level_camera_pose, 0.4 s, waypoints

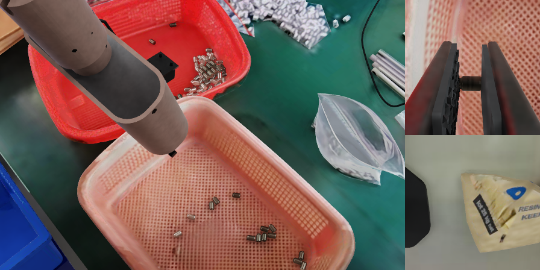R 263 477 -114, -1 100 -2, 62 -1 -78, 82. L -60 478 283, 19 97 18, 71 -1 -70, 9. Camera 599, 0 87 50, 100 1 0
R566619222499600498562499422082 L485620321519597518571499430009

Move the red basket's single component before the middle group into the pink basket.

L487641316518597519571500430005
